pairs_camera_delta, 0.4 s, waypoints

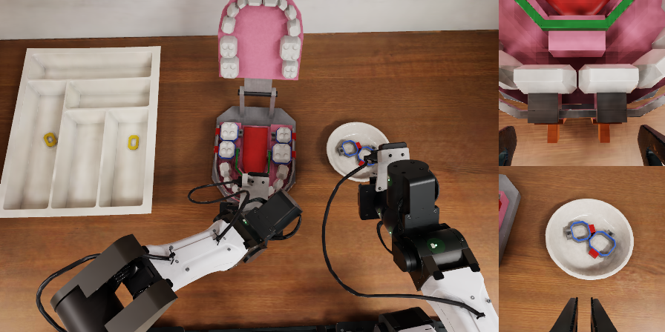R 241 25 781, 1 -39 92, 99 -10 -5, 10. L 5 99 894, 1 -15 99, 100 5 0, 82. Camera 906, 1 -36 -93

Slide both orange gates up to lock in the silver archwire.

R: rotation rx=+0.1 ry=+0.0 rz=+0.0 grip=-1 | L: position x=+1 y=-1 z=-1 rotation rx=+0.1 ry=+0.2 rz=-0.1 grip=-4
